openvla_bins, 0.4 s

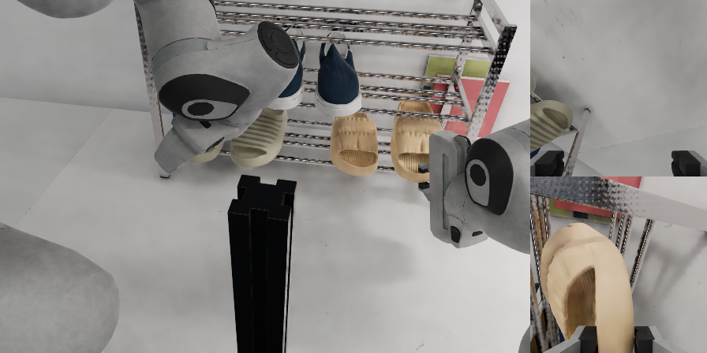R 306 2 889, -32 -28 91, 13 93 33, 24. L -122 -51 791, -50 40 77, -56 53 -64, 77. Camera 704, 0 -77 -64

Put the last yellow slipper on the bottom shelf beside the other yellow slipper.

134 124 153 128 128 128 0 128 128 128 128 128 128 255
